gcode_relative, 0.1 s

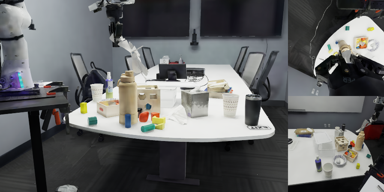R 411 -290 388, 1 -1 -100, 1 100 -1, 24. Camera 21 -1433 403, 41 89 -20, 91 -42 -1

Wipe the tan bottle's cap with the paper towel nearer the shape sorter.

G91 G1 X0.1 Y-4.0 Z-1.5 A0.0 B0.0 C0.0 S0.0
